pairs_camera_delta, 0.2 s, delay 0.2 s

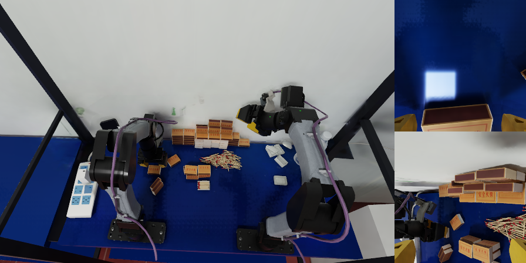R 172 -39 794, -64 -3 77, 68 44 59, 67. L -182 141 936, 6 66 74, 99 2 -10, 59. Camera 881, 3 -56 -83

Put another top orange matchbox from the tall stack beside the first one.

R: position x=+0 y=+0 z=+0 rotation rx=-0.1 ry=+0.0 rz=+0.0 grip=-1 | L: position x=+7 y=-31 z=-41 rotation rx=+12.7 ry=+0.6 rz=-0.6 grip=+8
